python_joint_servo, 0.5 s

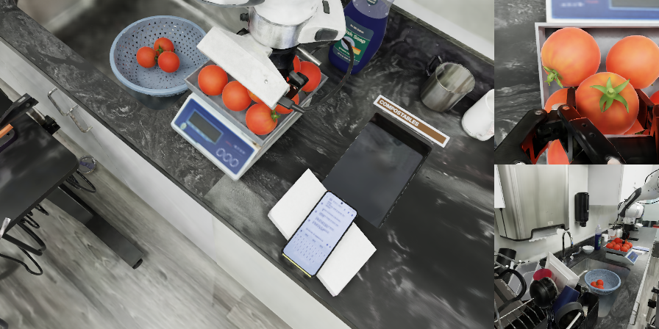R joints -39 40 -12 -87 15 125 -56, 479 -516 142, 5 7 -100, 4 100 7, 58. Camera 135 -717 672, 35 22 -91, 63 -78 6
arm.servo_j([-0.689, 0.703, -0.202, -1.521, 0.266, 2.175, -0.984])
arm.gripper.move(0.058)

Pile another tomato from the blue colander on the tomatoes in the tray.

arm.servo_j([-0.693, 0.703, -0.200, -1.521, 0.264, 2.175, -0.983])
arm.gripper.move(0.078)
